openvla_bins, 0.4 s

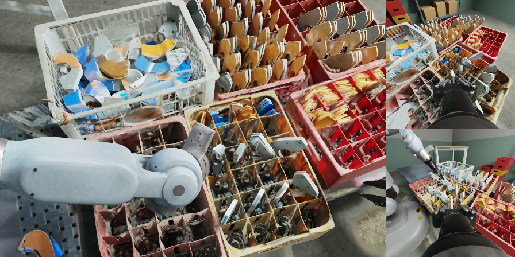R 380 134 752, -72 -9 69, 49 -77 41, 30. L 51 62 847, 29 -6 96, 87 44 -23, 12. Camera 987, 0 -47 -88

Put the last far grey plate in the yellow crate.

128 128 128 128 128 128 75 127 140 150 128 127 127 64
